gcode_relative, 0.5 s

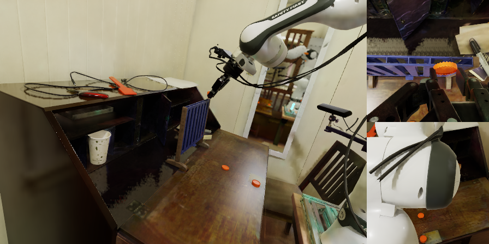R 548 -260 284, 48 -4 -88, -4 -100 2, 30. Camera 344 588 430, 33 -89 -33, -90 -39 16

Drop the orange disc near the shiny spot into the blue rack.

G91 G1 X9.2 Y0.0 Z-5.3 A0.1 B0.1 C-0.1 S0.0
